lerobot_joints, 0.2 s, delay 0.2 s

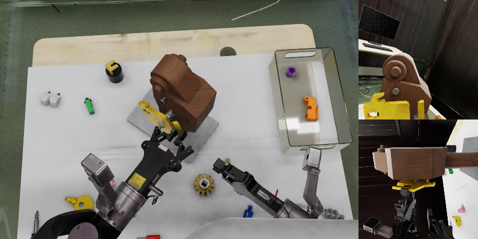R joints -29 40 -33 -108 102 7 25, 269 -24 199, 63 77 -6, -5 -3 -100, 20. L joints -23 57 93 -110 -49 -45 23, 330 61 233, 79 -62 0, -58 -74 34, 11. Camera 112 64 964, 32 -1 -95, -3 -100 0
{"right_j1.pos": -28.8, "right_j2.pos": 39.8, "right_j3.pos": -32.6, "right_j4.pos": -107.9, "right_j5.pos": 101.7, "right_j6.pos": 6.5, "right_j7.pos": 24.6, "right_grip.pos": 29, "left_j1.pos": -22.8, "left_j2.pos": 57.4, "left_j3.pos": 92.6, "left_j4.pos": -110.0, "left_j5.pos": -48.8, "left_j6.pos": -45.3, "left_j7.pos": 22.5, "left_grip.pos": 15}

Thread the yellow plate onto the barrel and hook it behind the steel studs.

{"right_j1.pos": -28.8, "right_j2.pos": 39.8, "right_j3.pos": -32.6, "right_j4.pos": -107.9, "right_j5.pos": 101.7, "right_j6.pos": 6.5, "right_j7.pos": 24.6, "right_grip.pos": 30, "left_j1.pos": -23.7, "left_j2.pos": 55.9, "left_j3.pos": 92.2, "left_j4.pos": -109.3, "left_j5.pos": -49.8, "left_j6.pos": -44.0, "left_j7.pos": 22.5, "left_grip.pos": 0}
